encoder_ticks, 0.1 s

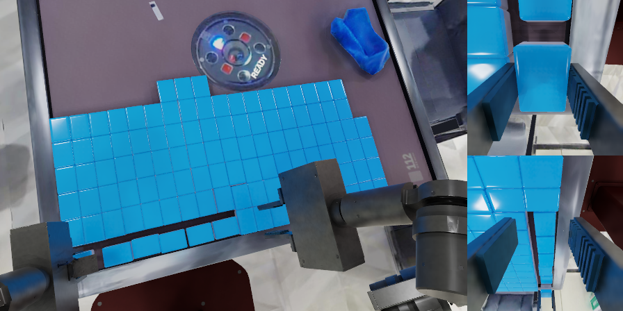R joints 148 -84 54 94 61 -119 -31, 357 -204 124, -1 31 -95, -100 -3 0, 41. L joints -125 -95 155 -98 -33 114 12, 342 142 49, 0 0 -100, -100 -4 0, 36. Camera 386 -45 653, 18 -21 -96, -18 -97 18
3734,1097,2665,3115,2744,698,1699,41,628,972,3814,935,1678,3347,2180,36

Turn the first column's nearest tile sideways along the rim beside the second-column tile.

3734,1097,2665,3115,2744,698,1699,41,637,965,3824,953,1693,3324,2184,0
